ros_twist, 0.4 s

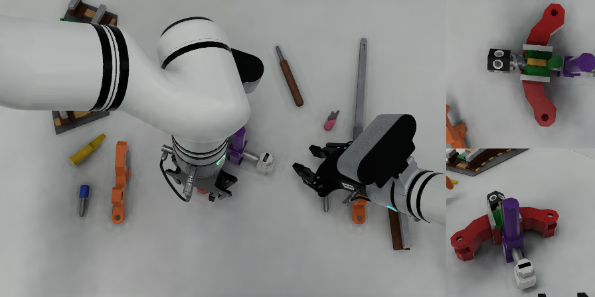R 363 -118 68, 46 50 -73, 73 -68 -1, 32. L 307 43 116, 0 4 -100, -35 -94 -4, 29. Camera 110 14 790, 35 0 -93, 0 -100 0

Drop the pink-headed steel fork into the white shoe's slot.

right_twist: {linear: {x: 0.009, y: -0.067, z: 0.022}, angular: {x: -0.02, y: 0.01, z: -0.69}}
right_gripper: {position: 0.032}
left_twist: {linear: {x: 0.021, y: 0.033, z: 0.048}, angular: {x: -0.64, y: -0.36, z: 0.01}}
left_gripper: {position: 0.027}
